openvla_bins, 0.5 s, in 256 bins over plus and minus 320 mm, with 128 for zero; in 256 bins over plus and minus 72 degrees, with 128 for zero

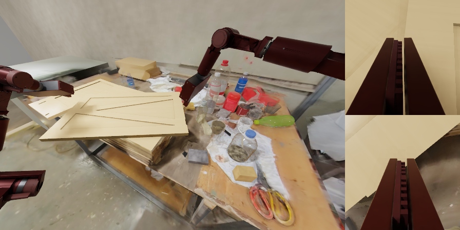R 69 -58 571, -27 61 75, 59 -51 63, 0. L -589 -113 632, -12 5 99, 99 -11 13, 0. Base. Camera 529, 0 -77 -64

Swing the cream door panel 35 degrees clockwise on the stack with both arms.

136 143 143 121 134 121 0 120 133 148 129 127 128 0 128 128 128
